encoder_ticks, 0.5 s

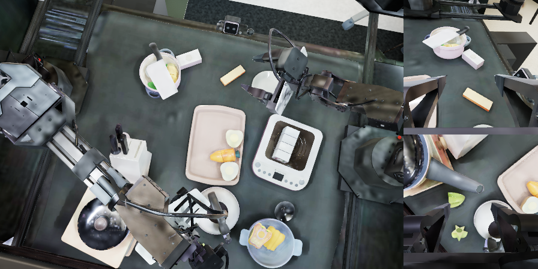R joints -29 36 -40 1 103 5, 230 -42 168, -9 -16 -98, -83 56 -2, 60. L joints -18 -12 52 -5 -14 -6, -123 71 153, -26 -86 -45, -97 21 15, 61. Camera 160 13 759, -18 -4 -98, -22 98 0
1717,2462,1597,2056,3221,2108,60,1838,1916,2644,1996,1884,1979,61

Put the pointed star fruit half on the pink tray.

1670,2548,1527,2051,3207,2043,61,1838,1916,2644,1996,1884,1979,61
